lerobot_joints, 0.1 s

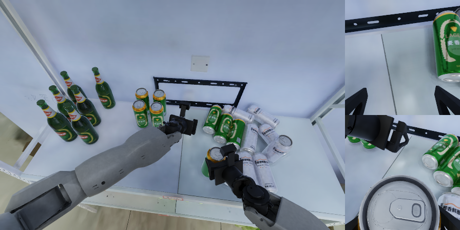R joints -2 -46 47 127 -48 -27 -34, 436 -53 169, 77 39 -51, 45 -89 -1, 66. L joints 26 35 -53 -98 69 27 -38, 632 73 103, 73 -22 -65, -21 -97 9, 80. Torso joints -37. Base. Head 8 52. Camera 149 68 767, 61 9 -79, 15 -99 0
{"right_j1.pos": -2.5, "right_j2.pos": -46.4, "right_j3.pos": 47.4, "right_j4.pos": 127.3, "right_j5.pos": -48.1, "right_j6.pos": -26.7, "right_j7.pos": -34.4, "right_grip.pos": 74, "left_j1.pos": 25.6, "left_j2.pos": 35.2, "left_j3.pos": -52.9, "left_j4.pos": -97.6, "left_j5.pos": 69.4, "left_j6.pos": 27.4, "left_j7.pos": -38.4, "left_grip.pos": 89, "t1.pos": -37.0, "forward.pos": 0.0, "left.pos": 0.0, "turn_left.pos": 0.0, "pan.pos": 8.0, "tilt.pos": 52.3}

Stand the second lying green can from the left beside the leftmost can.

{"right_j1.pos": -2.5, "right_j2.pos": -46.4, "right_j3.pos": 47.4, "right_j4.pos": 127.3, "right_j5.pos": -48.1, "right_j6.pos": -26.7, "right_j7.pos": -34.4, "right_grip.pos": 28, "left_j1.pos": 29.1, "left_j2.pos": 30.9, "left_j3.pos": -52.6, "left_j4.pos": -92.7, "left_j5.pos": 74.9, "left_j6.pos": 35.5, "left_j7.pos": -38.2, "left_grip.pos": 90, "t1.pos": -37.0, "forward.pos": 0.0, "left.pos": 0.0, "turn_left.pos": 0.0, "pan.pos": 8.0, "tilt.pos": 52.4}
